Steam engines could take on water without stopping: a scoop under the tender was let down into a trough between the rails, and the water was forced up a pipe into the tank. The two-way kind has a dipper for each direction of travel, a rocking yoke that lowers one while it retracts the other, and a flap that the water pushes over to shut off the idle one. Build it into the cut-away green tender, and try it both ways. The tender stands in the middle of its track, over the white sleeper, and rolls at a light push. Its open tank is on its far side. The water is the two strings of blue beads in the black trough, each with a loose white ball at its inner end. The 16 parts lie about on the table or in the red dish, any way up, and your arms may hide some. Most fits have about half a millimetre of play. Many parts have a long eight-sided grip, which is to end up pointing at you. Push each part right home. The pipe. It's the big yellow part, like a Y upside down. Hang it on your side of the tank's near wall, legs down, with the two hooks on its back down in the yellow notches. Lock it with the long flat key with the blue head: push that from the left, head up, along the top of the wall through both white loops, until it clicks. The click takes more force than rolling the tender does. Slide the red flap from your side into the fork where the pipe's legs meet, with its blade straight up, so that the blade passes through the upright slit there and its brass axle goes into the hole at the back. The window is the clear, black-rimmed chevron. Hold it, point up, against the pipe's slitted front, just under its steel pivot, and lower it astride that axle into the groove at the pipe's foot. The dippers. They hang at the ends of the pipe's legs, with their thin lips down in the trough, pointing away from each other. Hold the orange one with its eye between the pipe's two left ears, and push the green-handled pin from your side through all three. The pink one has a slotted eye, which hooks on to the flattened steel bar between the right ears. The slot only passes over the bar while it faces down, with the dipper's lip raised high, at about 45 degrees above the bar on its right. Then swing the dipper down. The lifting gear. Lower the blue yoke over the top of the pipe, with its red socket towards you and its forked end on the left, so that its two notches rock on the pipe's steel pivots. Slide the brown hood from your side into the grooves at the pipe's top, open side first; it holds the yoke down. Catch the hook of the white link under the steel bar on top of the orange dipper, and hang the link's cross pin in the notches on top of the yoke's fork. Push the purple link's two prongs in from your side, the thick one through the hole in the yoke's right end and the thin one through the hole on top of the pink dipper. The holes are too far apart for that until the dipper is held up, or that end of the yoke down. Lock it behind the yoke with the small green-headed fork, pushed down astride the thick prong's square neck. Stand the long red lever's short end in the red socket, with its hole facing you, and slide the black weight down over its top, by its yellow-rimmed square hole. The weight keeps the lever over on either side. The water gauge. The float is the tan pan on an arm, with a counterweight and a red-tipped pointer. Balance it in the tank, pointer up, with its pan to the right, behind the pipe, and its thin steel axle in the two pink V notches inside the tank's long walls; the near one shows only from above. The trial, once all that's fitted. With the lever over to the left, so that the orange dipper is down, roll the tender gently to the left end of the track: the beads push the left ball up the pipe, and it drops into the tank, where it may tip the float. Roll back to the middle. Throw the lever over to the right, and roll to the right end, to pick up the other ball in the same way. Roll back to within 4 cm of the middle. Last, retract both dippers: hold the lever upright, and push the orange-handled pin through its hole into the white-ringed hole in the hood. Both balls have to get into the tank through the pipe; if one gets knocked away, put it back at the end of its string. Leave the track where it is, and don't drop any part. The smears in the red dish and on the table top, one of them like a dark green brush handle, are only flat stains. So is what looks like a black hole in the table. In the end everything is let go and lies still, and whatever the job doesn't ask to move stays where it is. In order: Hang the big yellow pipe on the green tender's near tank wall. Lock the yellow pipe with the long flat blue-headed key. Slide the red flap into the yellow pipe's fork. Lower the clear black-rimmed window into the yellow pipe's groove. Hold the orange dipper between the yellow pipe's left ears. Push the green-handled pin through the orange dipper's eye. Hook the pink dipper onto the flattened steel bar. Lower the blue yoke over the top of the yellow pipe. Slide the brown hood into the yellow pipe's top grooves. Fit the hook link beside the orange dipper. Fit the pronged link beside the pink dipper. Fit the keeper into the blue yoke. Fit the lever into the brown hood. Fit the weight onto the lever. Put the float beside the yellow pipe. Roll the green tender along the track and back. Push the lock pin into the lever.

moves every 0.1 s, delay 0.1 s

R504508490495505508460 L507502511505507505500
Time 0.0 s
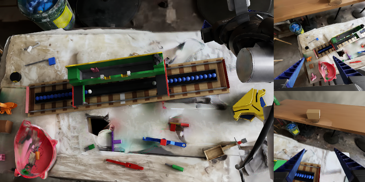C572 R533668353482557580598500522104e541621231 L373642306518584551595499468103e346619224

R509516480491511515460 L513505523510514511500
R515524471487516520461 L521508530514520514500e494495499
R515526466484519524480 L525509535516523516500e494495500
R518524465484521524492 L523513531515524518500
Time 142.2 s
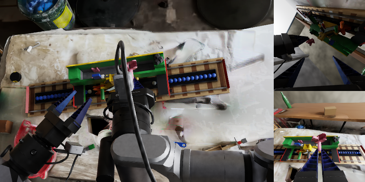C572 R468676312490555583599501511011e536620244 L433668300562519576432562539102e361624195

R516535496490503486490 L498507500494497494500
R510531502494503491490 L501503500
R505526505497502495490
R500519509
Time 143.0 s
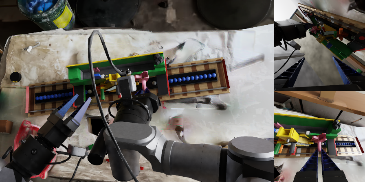C572 R474694310506568573598484508011e527624246 L433671300561521577436569532102e364625193

R499499502
R499499502
R500499502
R500499502
R499499502
R499499502
R500499502
R500499502
R499499502
R501497501500501499490
R502496501500501498490
R500496501
R498497502
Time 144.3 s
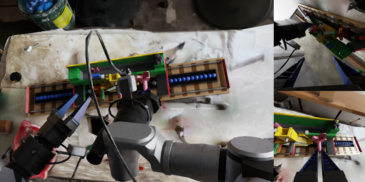C572 R474694310507568573598482507011e527624246 L432671300560521577436570532102e364625193

R498500502
R498502502
R498504502
R498505502
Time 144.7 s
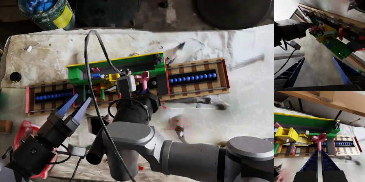C572 R474694310507568573598482507011e527624246 L432671300560521577436570532102e364625193

R498503501
R499501501
hold
hold
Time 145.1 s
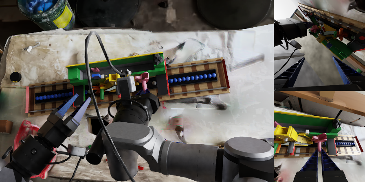C572 R474696310507568573598482507011e526624246 L432671300560521577436570532102e364625193

R499500502
R499500502
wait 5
R499499502
R499499502
R499501502
R498502503
R499501504
R499499505
R499498504
R500497504
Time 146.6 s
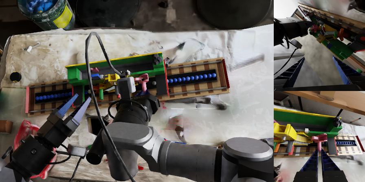C572 R473697310507569572598482507011e525625245 L432671300560521577436570532102e364625193

R500497503
R499497503
R500497502
R500497502
R500498501
R500498501
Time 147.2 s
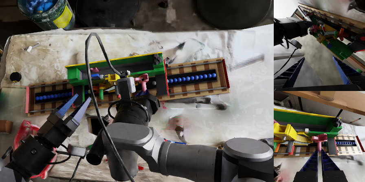C572 R473697310507568573598482507011e526625245 L432671300560521577436570532102e364625193

R500498501
R500498502
R500498503
R500498503
R500498503
R500498503
R500498503
R500498503
R500498503
R500498503
R500498503
R500498503
R500498503
R500498503
R500498503
R500498503
R500498503
R499500503
R498502502
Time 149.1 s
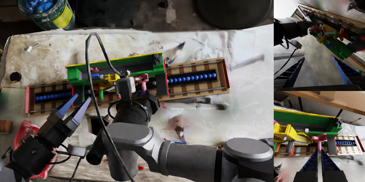C572 R473697310507568573598482507011e525625245 L432671300560521577436570532102e364625193

R498501502
R498500502
R499499502
R499499502
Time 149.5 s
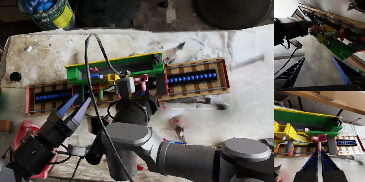C572 R473697310508568573598482507011e525625245 L432671300560521577436570532102e364625193

R500499502
R500499502
R501499502
R501499502
R502499502
R502499503
R501499502
R501499502
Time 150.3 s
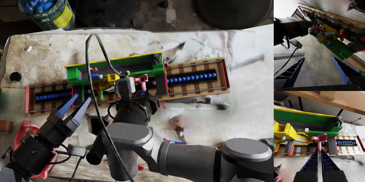C572 R473697310507568573598482507011e525625246 L432671300560521577436570532102e364625193

R500499502
R500499502
R500499502
R500499502
R500499502
R500499502
R500499502
R500499502
R500499502
R500499502
R500499502
R500499502
R500499502
R500499502
R500499502
R499499502495501499490
R498499502490501498490
R497498502488502498490
R496497502488502499490
R497497503494501500490
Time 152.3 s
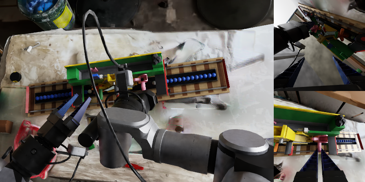C572 R473697310510579561598481508011e523624249 L432671300560521577436570532102e364625193

R499498503
R499499503
R500499503
R500498503
R499498503
R499498503
R500498503
R500498503
R500498503
R500498502
R499498503
R500499503
R499500503
R498502504
R499501504
